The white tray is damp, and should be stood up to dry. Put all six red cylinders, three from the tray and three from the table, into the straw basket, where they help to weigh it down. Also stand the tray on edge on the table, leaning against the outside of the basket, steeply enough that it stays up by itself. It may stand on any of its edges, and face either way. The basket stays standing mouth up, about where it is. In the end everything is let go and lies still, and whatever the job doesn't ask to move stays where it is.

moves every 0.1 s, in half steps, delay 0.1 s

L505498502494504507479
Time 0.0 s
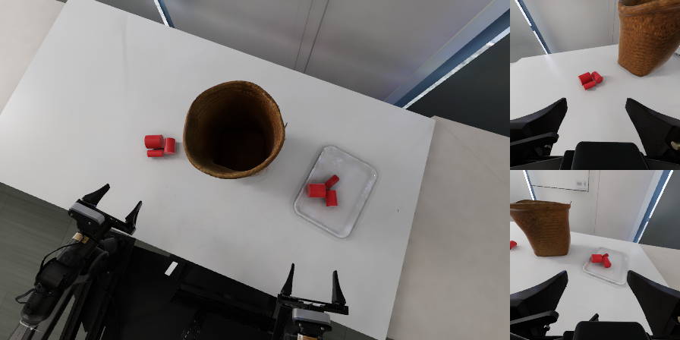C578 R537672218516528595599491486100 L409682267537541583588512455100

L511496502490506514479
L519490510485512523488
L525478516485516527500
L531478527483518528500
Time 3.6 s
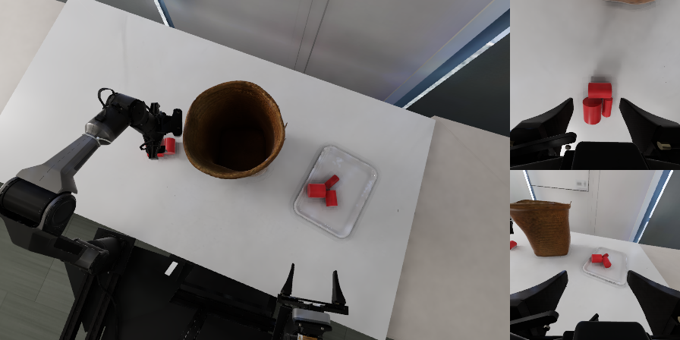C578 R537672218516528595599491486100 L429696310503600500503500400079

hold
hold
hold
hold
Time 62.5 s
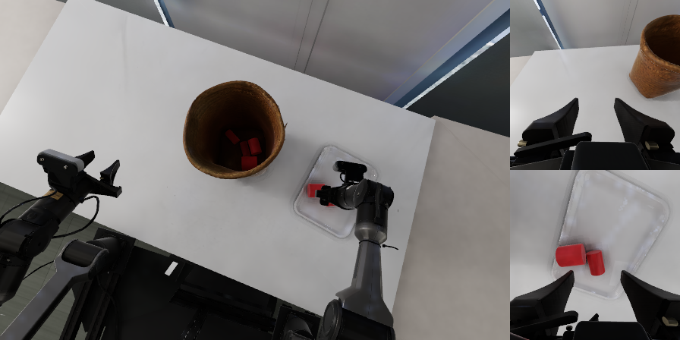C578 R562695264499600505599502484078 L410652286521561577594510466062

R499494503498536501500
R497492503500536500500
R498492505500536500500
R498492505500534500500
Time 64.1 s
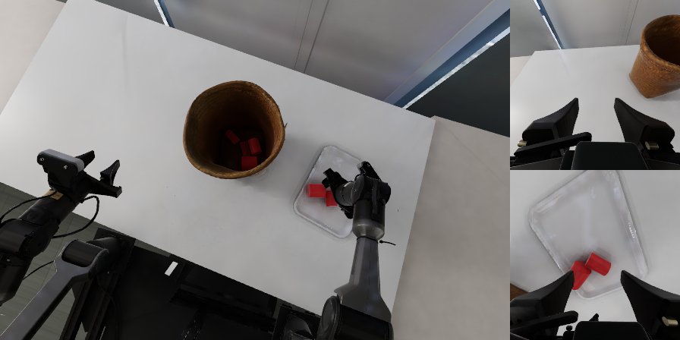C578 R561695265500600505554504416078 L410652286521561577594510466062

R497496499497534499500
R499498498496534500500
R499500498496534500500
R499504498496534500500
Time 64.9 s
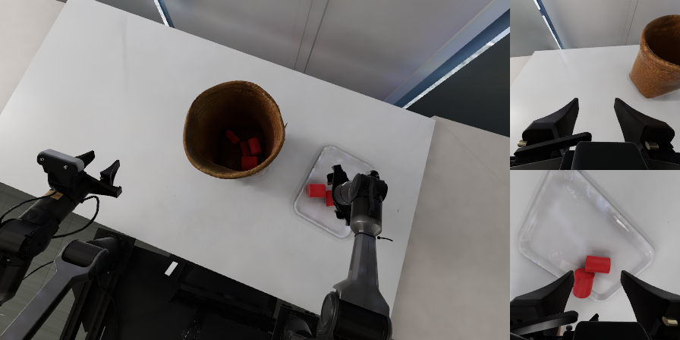C578 R561697265501600502515502401078 L410652286521561577594510466062

R501530502497512499500
R503534501
R503532501499502496500
R500524500
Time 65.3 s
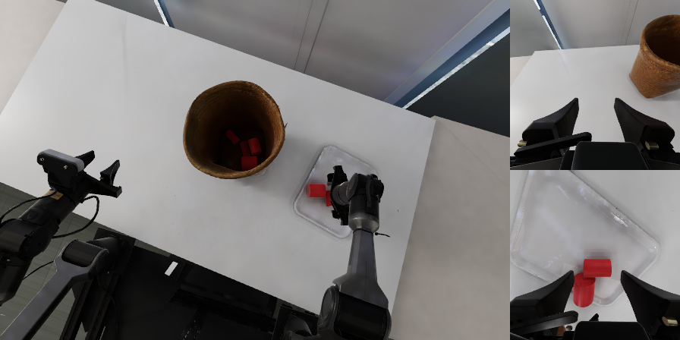C578 R561701265500600500506500400078 L410652286521561577594510466062

R500518500
R499516498
R499518498
R499520498
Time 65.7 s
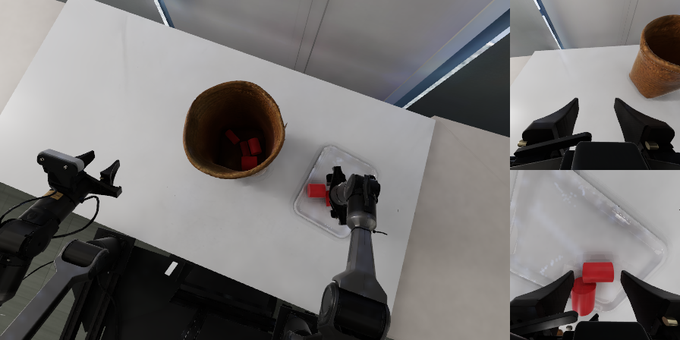C578 R561705265501600500505500400078 L410652286521561577594510466062

R499516498
R500512500
R499510498
R499506498497496499460
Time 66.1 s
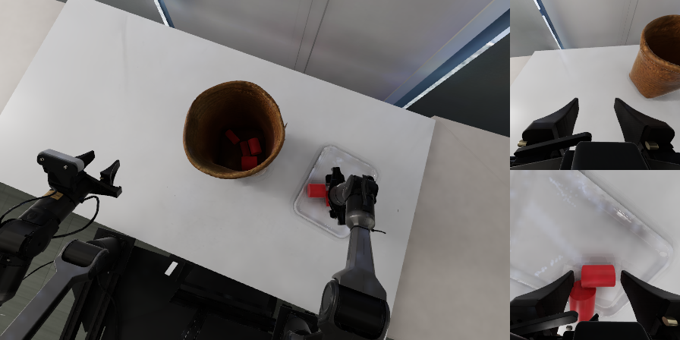C578 R561707265501600500505500400078 L410652286521561577594510466062

R499504498497496499460
R499502498497496499471
R499500498497498499488
R499502498497498499488
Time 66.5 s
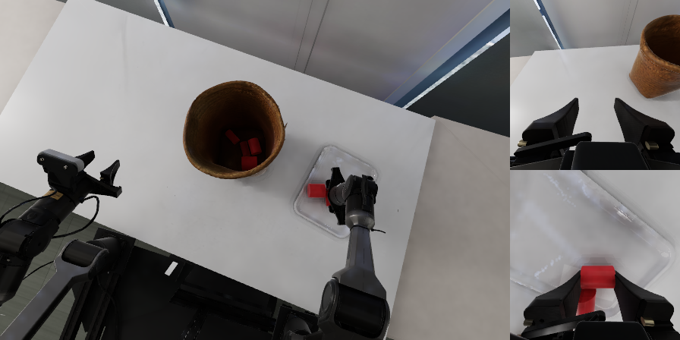C578 R561707265501600500505500400049 L410652286521561577594510466062

R499502498499498498488
hold
hold
hold
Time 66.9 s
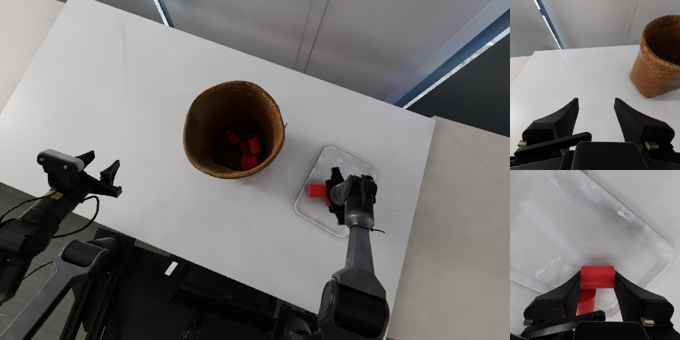C578 R561707265501600500506500400049 L410652286521561577594510466062

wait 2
R500472500
R500442500
R489402515507490497490
R478368527514482492490
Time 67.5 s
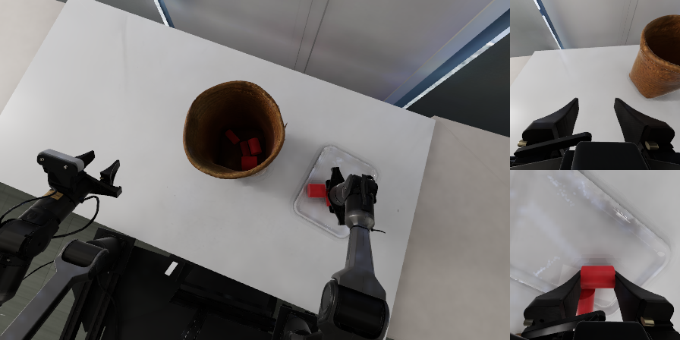C578 R561703265502600500507500400049 L410652286521561577594510466062

R464358541521472488490
R451360546524466484490
R443370547526462484490
R440374546526462484490
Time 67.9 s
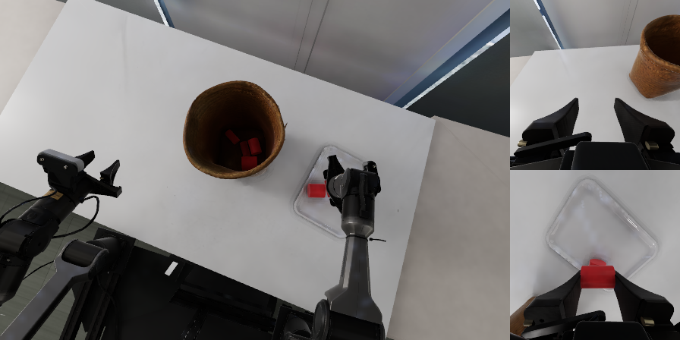C578 R553682273508599513524511404049 L410652286521561577594510466062

R438378545527462481490
R440380544527462481490
R439382542527462481490
R438384540528462483490
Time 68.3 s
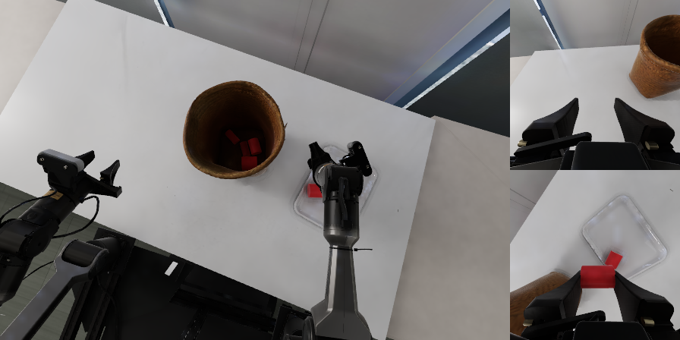C578 R544668280512595527544519412049 L410652286521561577594510466062

R434386540528464483490
R431386539527464481490
R425392539527462481490
R421398539526462479490
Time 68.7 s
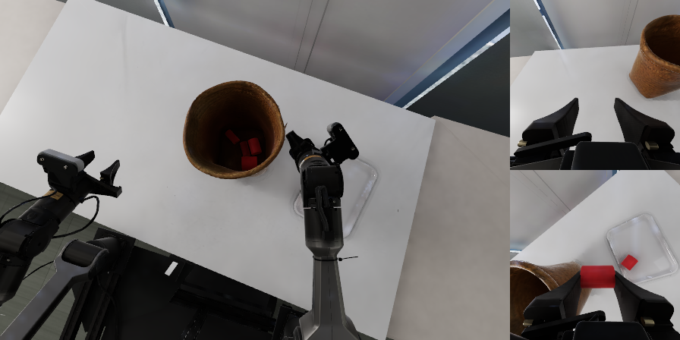C578 R532653287513589543563526427049 L410652286521561577594510466062

R420418537521464481490
R424440535517468483490
R431458532511472485490
R431478532508474486490
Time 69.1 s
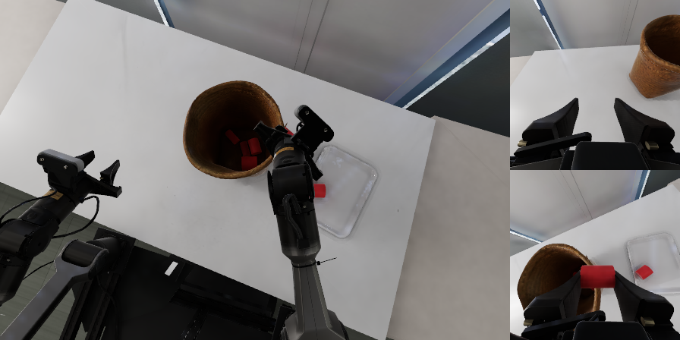C578 R518642294511582556579527445049 L410652286521561577594510466062

R429492533505474485490
R425502533503474484490
R450500521502482489490
R457510521500484489490
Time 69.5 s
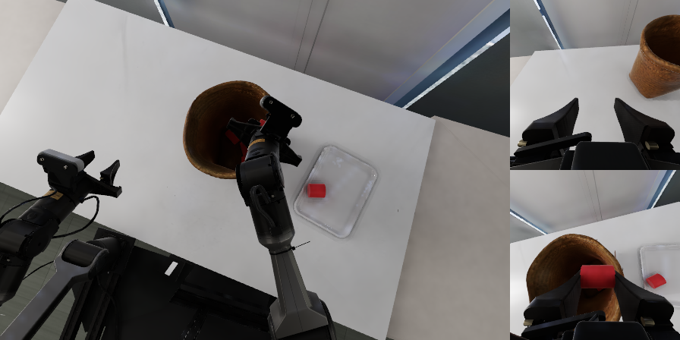C578 R506643299509580559588522458049 L410652286521561577594510466062

R458522524498482488490
R449534530497480486490
R463524520498484490490
R466530517496486491490
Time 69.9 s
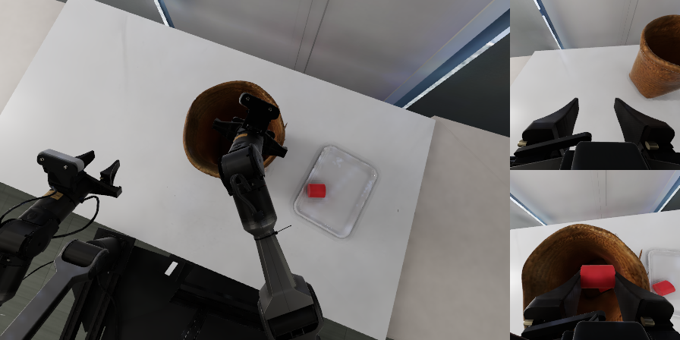C578 R498650303508581558593515466049 L410652286521561577594510466062

R467536519496486491490
R464548524496484489490
R475530518496488491490
R480534516497486493490
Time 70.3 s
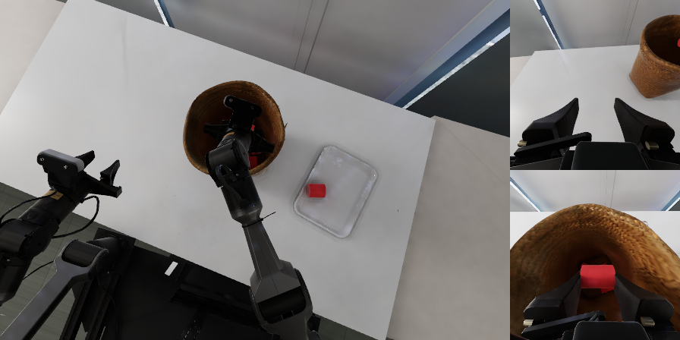C578 R493660306508584554596508473049 L410652286521561577594510466062

R485540516496486491490
R484554521496484489490
R485538516497488493490
R491542516498488494490
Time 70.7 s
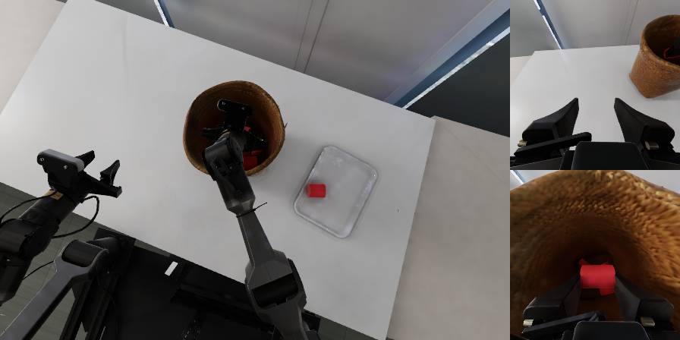C578 R490672307510587549598500480049 L410652286521561577594510466062

R497546516495488493490
R499558520495486491490
R501546515495488493490
R507542512497490497490
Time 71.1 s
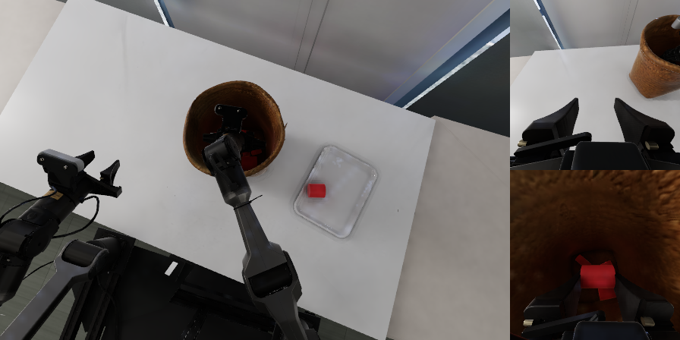C578 R489681308511588546599495486049 L410652286521561577594510466062

R511534513497492497490
R514534514497492497490
R512534510497494499490
R508520510500496500490
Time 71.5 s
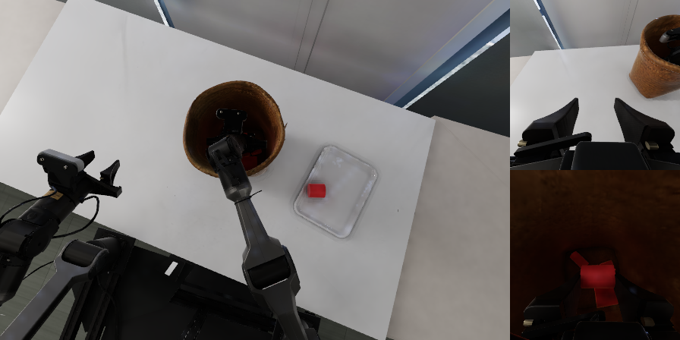C578 R491690309512590542599491492049 L410652286521561577594510466062

R508512510501496502490
R508508510
R507508508501496502490
R507508508
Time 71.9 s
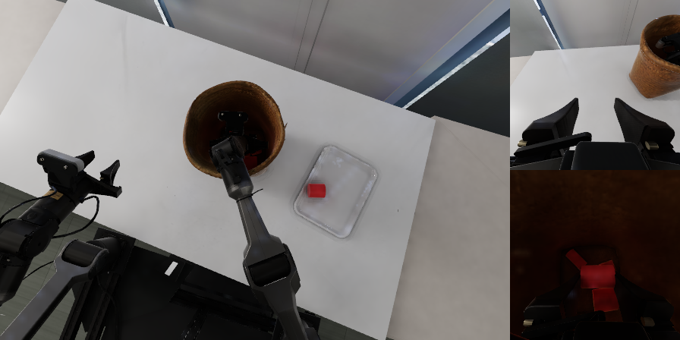C578 R492693309512590541599490494049 L410652286521561577594510466062

R507508508500498500490
R507504508
R507502508
R507496508503498501490
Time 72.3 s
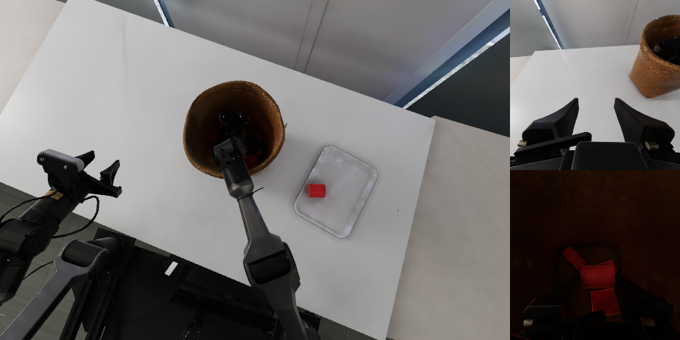C578 R492697309512591540599489495049 L410652286521561577594510466062

R505492509503498501515
R505490509503500503515
R504490509503500503511
R504488509
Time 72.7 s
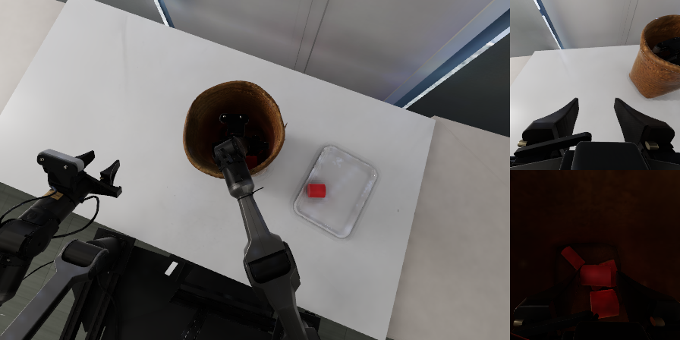C578 R493697309512591539599488496062 L410652286521561577594510466062

R503488507
R503488507
R500490506
R500490504
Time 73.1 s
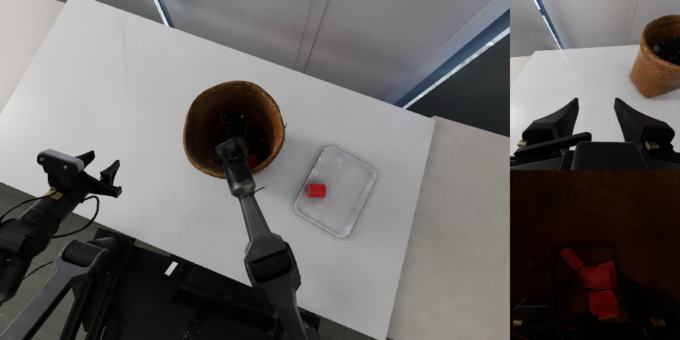C578 R493697310512591540599489496062 L410652286521561577594510466062

R499490503
R499492503
R499492503
R499494503
R500496500
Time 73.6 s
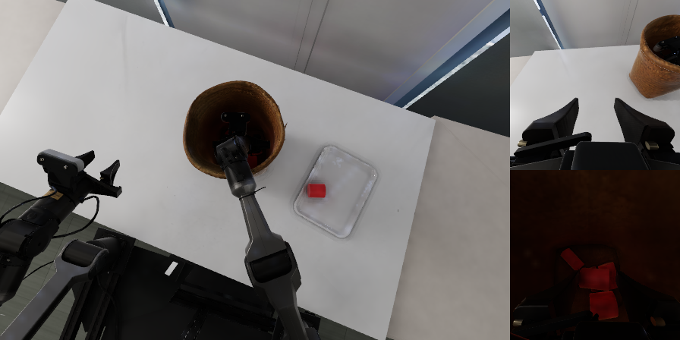C578 R493697310511591540599490496062 L410652286521561577594510466062

hold
hold
hold
R499504498
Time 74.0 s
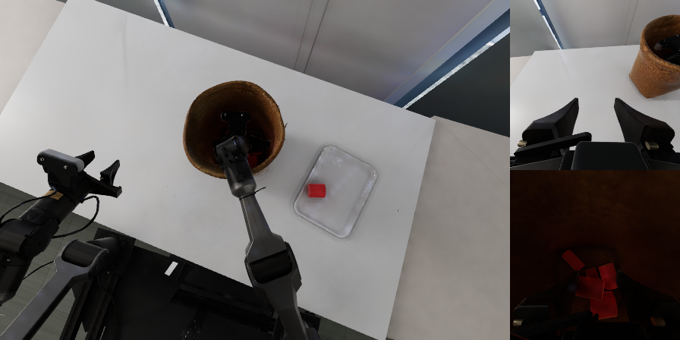C578 R493696310511591541599490496062 L410652286521561577594510466062

R501504497
R499504498
R499504498
hold
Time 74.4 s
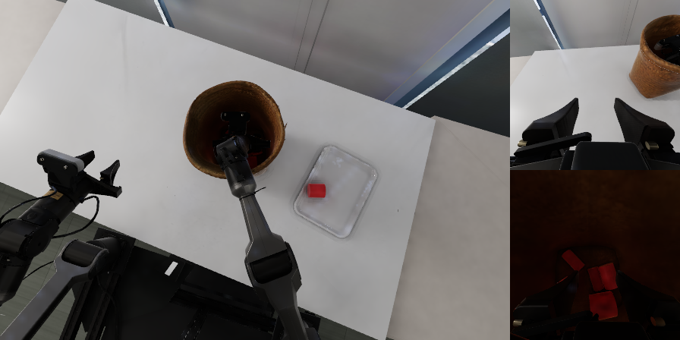C578 R493696310511591541599490496062 L410652286521561577594510466062

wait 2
R493476498502500499500
R486450497504498500500
R479412491509494501500
R473382485511492502500
R480360475514490503500
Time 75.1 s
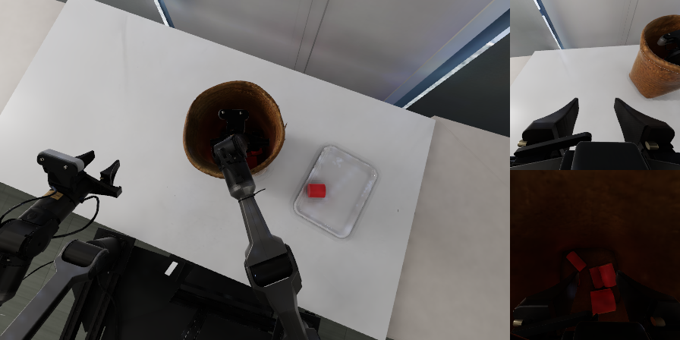C578 R492689310510589544599490497062 L410652286521561577594510466062

R491354469514490503500
R511360462511492502500
R527368458510494503500
R547378450508494503516
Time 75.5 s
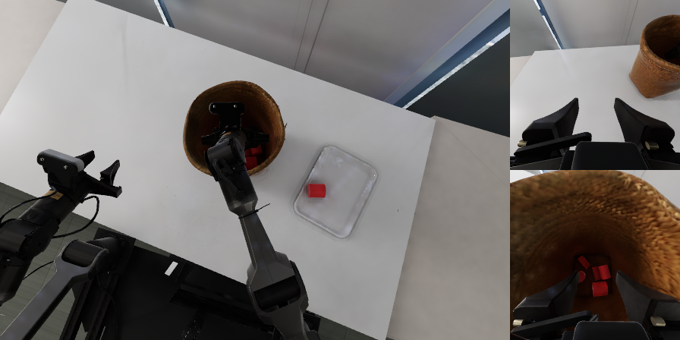C578 R490665306505585552600493501062 L410652286521561577594510466062

R567390445505496502516
R576422446501498502509
R575446448
R570464452
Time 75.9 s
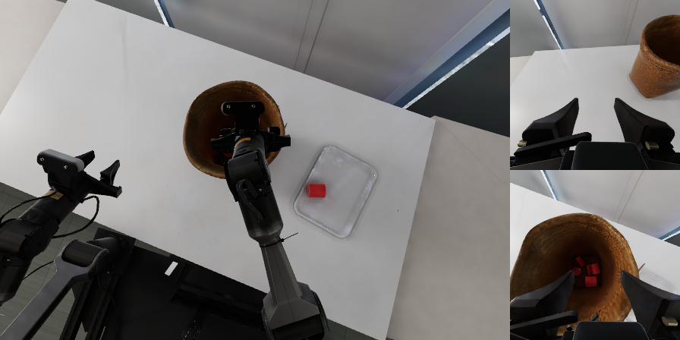C578 R502645298502582557600496503078 L410652286521561577594510466062

R545482466
R549492465492500501500
R559500458490502502500
R574504453488502502500
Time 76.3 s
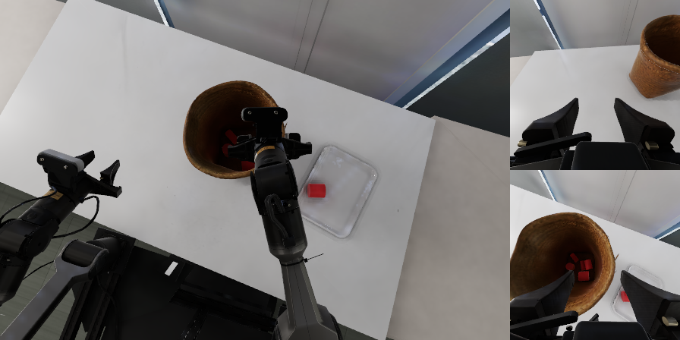C578 R509642293501583556600496503078 L410652286521561577594510466062

R555502464490502502500
R551516466488502502500
R554532462484500502500
R565542456481502501500
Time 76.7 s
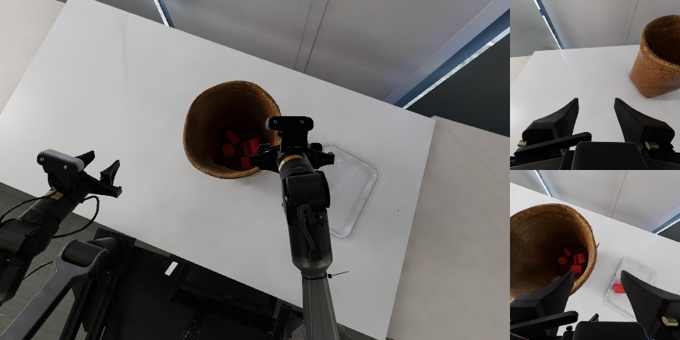C578 R520642288502585553600498501078 L410652286521561577594510466062

R546532468485500501500
R539540473483500500500
R539554473481500501500
R546568470477502502500
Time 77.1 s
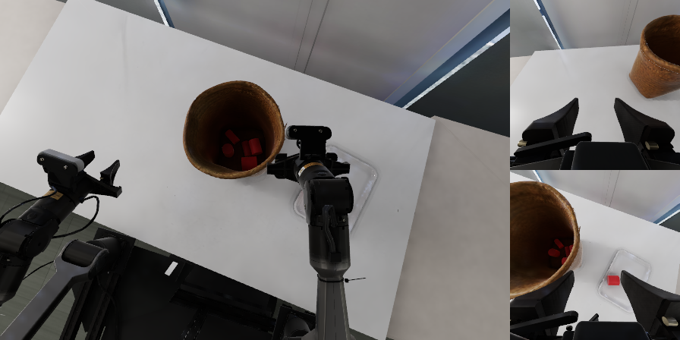C578 R528648283502589546600498500078 L410652286521561577594510466062

R534554477481502501500
R531556480481502501500
R531568480479500501500
R538584477475502503500
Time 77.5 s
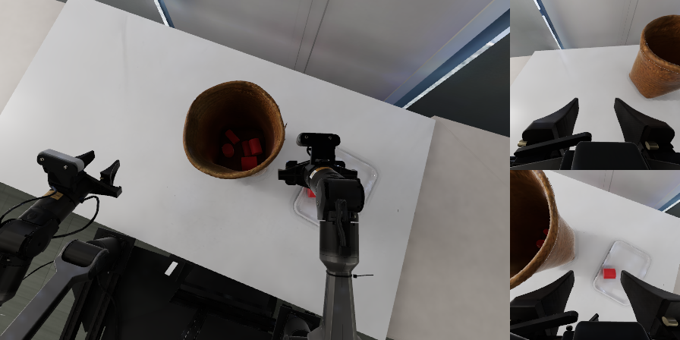C578 R535656279502593538600498499078 L410652286521561577594510466062

R530568482480500503500
R528566483482500503500
R530570482482500503500
R535582480479502501500
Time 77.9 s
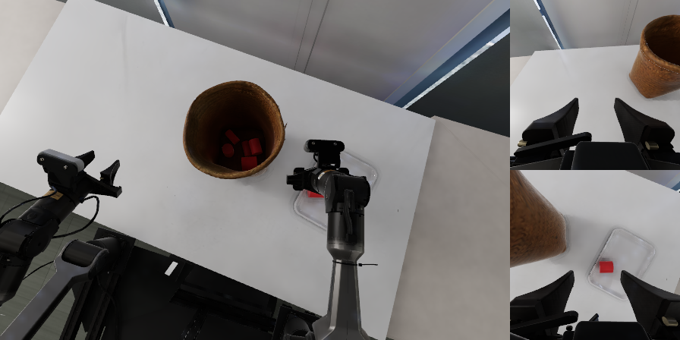C578 R541668275501597526600499498078 L410652286521561577594510466062

R527566486484502502500
R523566487484500502500
R524564489485500501500
R523564487485500501500
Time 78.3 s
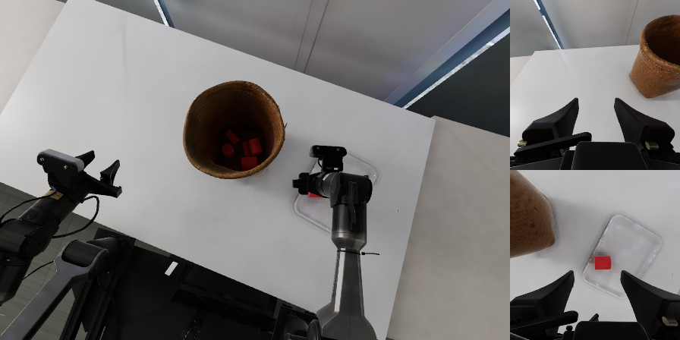C578 R545678273501599517600500497078 L410652286521561577594510466062

R521560488486502503500
R514542491490500502500
R511536494492500501500
R507534495493500503500
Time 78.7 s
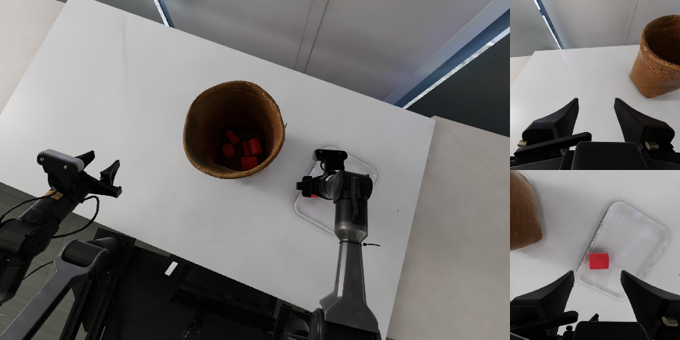C578 R548685271500599512600500496078 L410652286521561577594510466062

R507534495493500503500
R506532493492500501500
R504530494494500500500
R504528494494500502500
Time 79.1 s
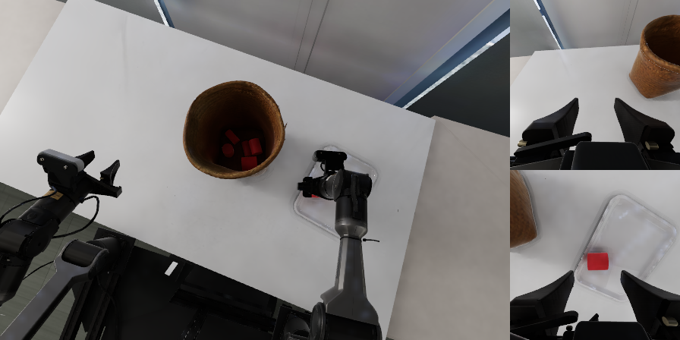C578 R549688271500600509600501496078 L410652286521561577594510466062

R504528494494500502500
R504526494494500502500
R502520495
R501516497
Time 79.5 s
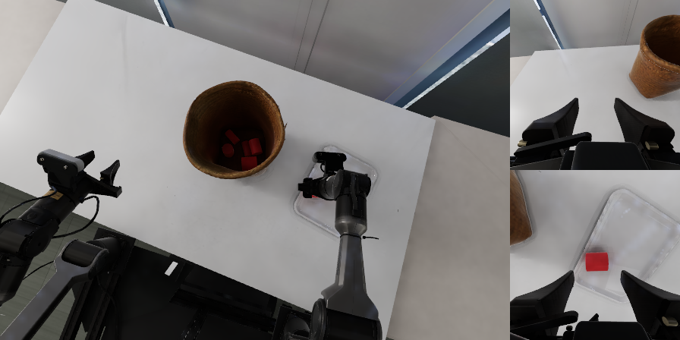C578 R549691270499600507600501496078 L410652286521561577594510466062

R501512497
R501510497
R501510497
R501510497
R499508498
R499506498
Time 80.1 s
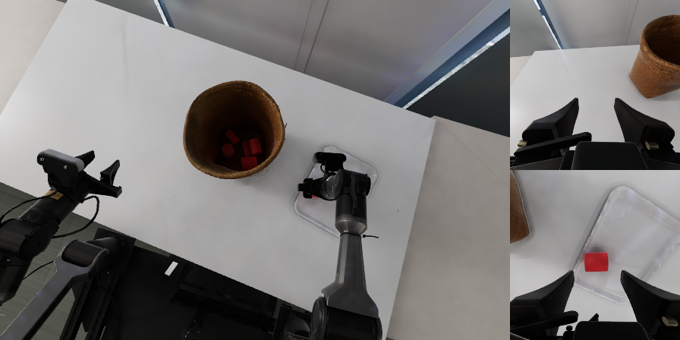C578 R550692270499600507600501496078 L410652286521561577594510466062

hold
hold
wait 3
R499522503
R500538504500498500500
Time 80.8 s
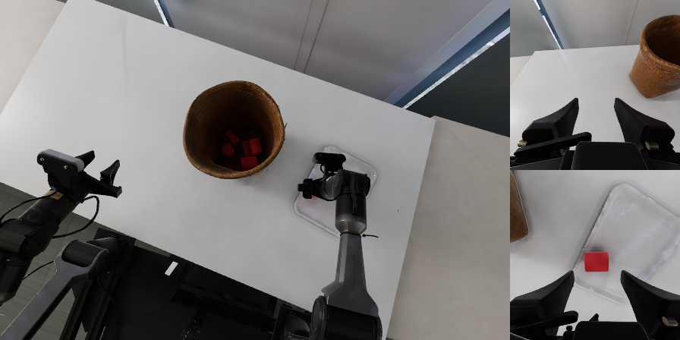C578 R549693270499600506600501496078 L410652286521561577594510466062

R500542504
R500538504
R498532505
R498526505
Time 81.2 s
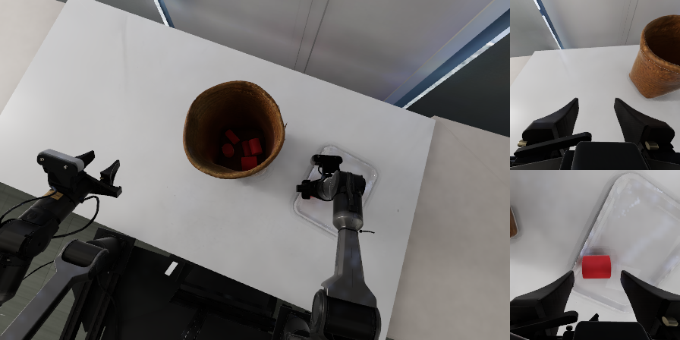C578 R550700270499600506600502497078 L410652286521561577594510466062

R498522505499498498500
R497518503
R497516503
R495516504
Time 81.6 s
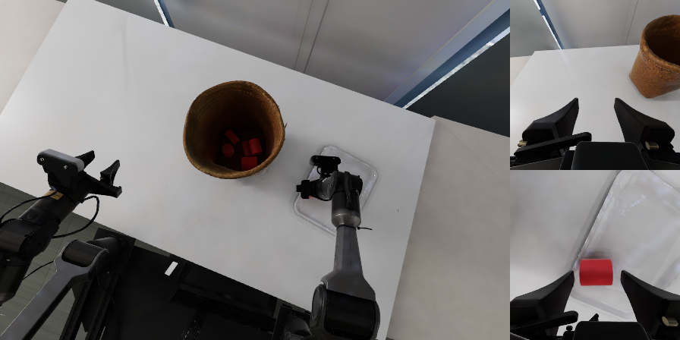C578 R550703271499600505600502497078 L410652286521561577594510466062

R495516504
R494512502
R494508502
R494504502500498500460
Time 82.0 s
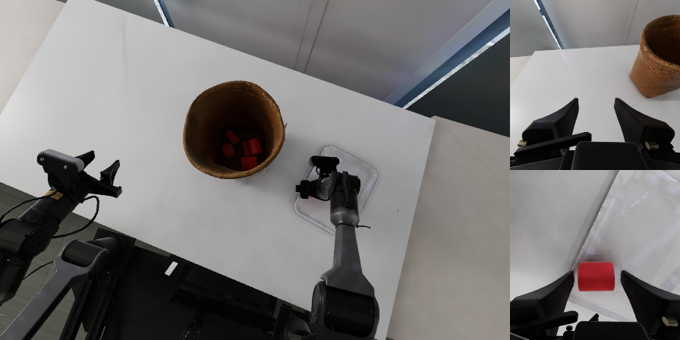C578 R550706271499600505600501497078 L410652286521561577594510466062

R494502502502498499460
R496500501502498499471
R496500501499498498488
R496498501499498498488
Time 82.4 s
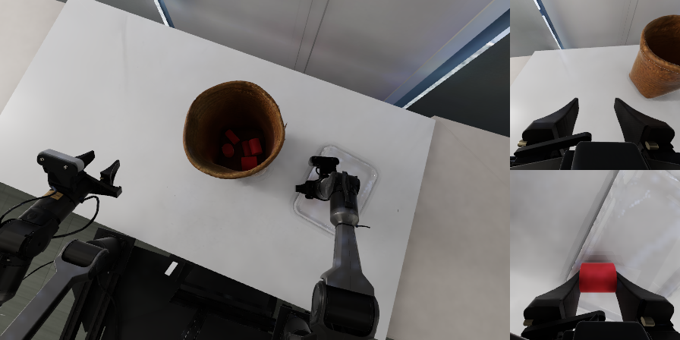C578 R550706271499600506600501497049 L410652286521561577594510466062

R496498500500498500488
hold
hold
hold
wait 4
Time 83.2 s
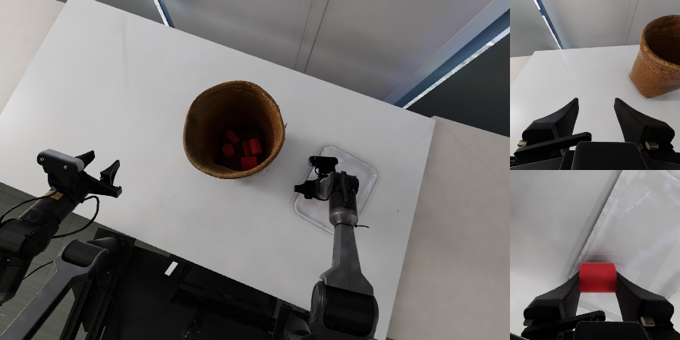C578 R549706271499600506600501498049 L410652286521561577594510466062

hold
R502472499
R502444499
R489402506506500500490
R479372517513498501490
R466360523522496500490
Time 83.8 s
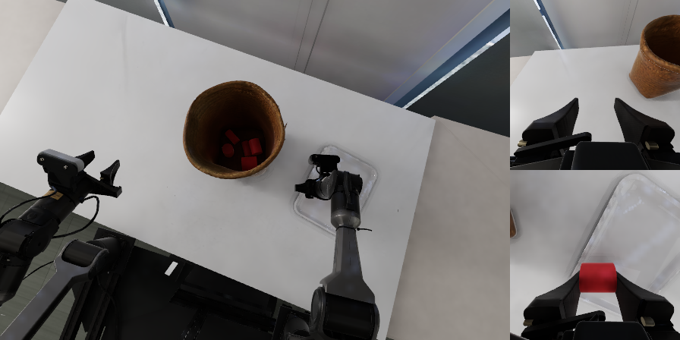C578 R549698272499600507600501498049 L410652286521561577594510466062

R456358525526494501490
R448362526529494504490
R445364525529494504490
R443364526532494505490
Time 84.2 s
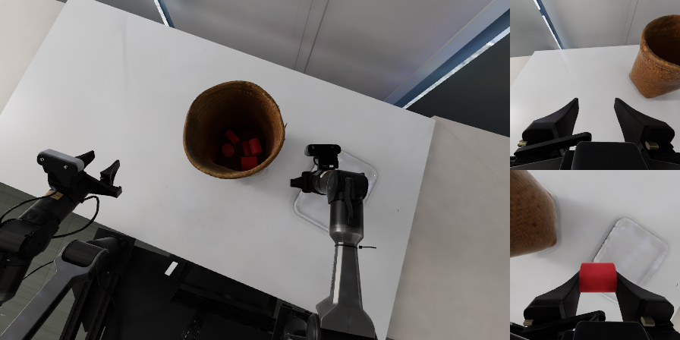C578 R541677276498598521600501504049 L410652286521561577594510466062

R443364524534494504490
R437364526534494506490
R433366525534494506490
R422378532533492507490
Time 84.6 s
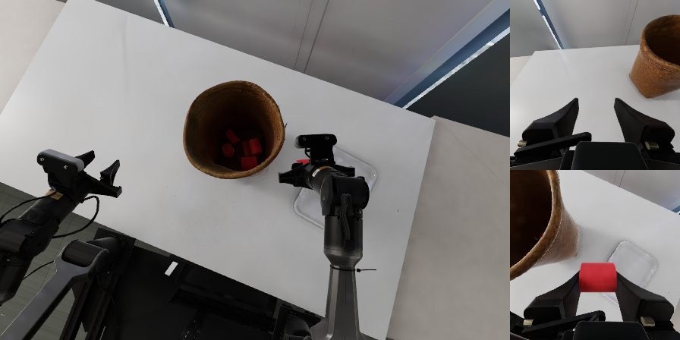C578 R532656281495592539600502509049 L410652286521561577594510466062

R413390535531490508490
R412422540522490507490
R415452541515492507490
R419476541508492505490
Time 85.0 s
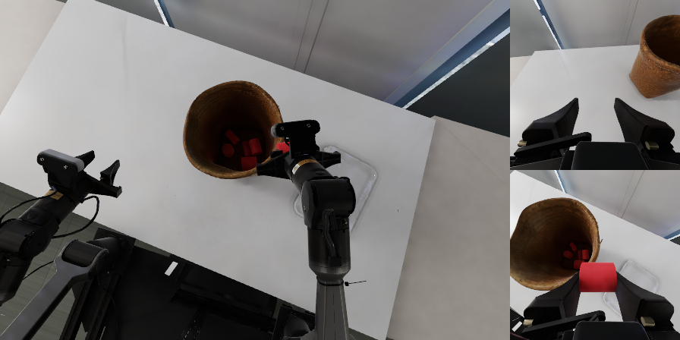C578 R517640287489584553599502516049 L410652286521561577594510466062

R450490527
R455506528501498502490
R453518533498498501490
R443528541498496501490
